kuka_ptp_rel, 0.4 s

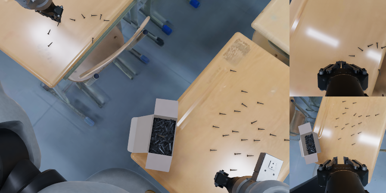R joints -30 38 -32 134 140 -37 84, 278 -98 144, 12 21 -97, 29 -94 -17, 20. L joints 134 26 -24 -72 -140 22 5, 365 647 11, 16 7 -98, 41 -91 0, 6. Camera 107 20 1029, 23 20 -95, 65 -76 0

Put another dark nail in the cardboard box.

R: GRIP(20.1)
L: PTP_REL {A1 -18.14, A2 1.44, A3 12.35, A4 -7.79, A5 2.63, A6 2.87, A7 -0.96}
L: GRIP(0.0)
